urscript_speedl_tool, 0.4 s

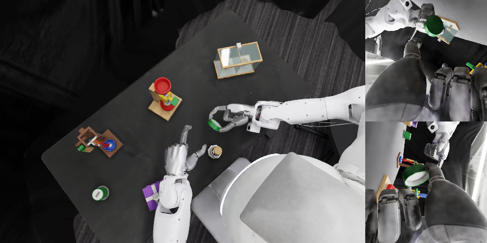R 144 877 157, -77 14 -62, 53 -40 -75, 55, tips -51 -65 201, -51 -133 201, -22 -77 98, -3 -78 93, 16 -85 82. L 51 820 92, 58 52 63, -64 -20 75, 78, tips -59 50 200, -61 140 199, -28 75 100, -8 77 94, 9 86 86. Camera 996, 0 98 19, 100 0 0

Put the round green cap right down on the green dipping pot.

speedl(in_tool([-0.081, 0.019, 0.118, -0.16, -0.96, 0.38]), a=5) # right
rq_move(143) # right
set_thumb([0.000, 0.000, 0.000]) # right
set_index([0.000, 0.000, 0.000]) # right
set_middle([0.000, 0.000, 0.000]) # right
set_ring([0.000, 0.000, 0.000]) # right
set_little([0.000, 0.000, 0.000]) # right
speedl(in_tool([0.001, 0.001, 0.000, 0.00, 0.00, 0.00]), a=5) # left
rq_move(43) # left
set_thumb([0.000, 0.000, 0.000]) # left
set_index([0.000, 0.000, 0.000]) # left
set_middle([0.000, 0.000, 0.000]) # left
set_ring([0.000, 0.000, 0.000]) # left
set_little([0.000, 0.000, 0.000]) # left
